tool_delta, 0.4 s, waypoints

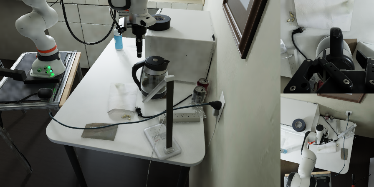R -6 529 963, 0 100 0, -2 0 100, 69. Camera 795, 0 64 76, 100 0 0

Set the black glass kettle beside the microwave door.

R491499558499500500501
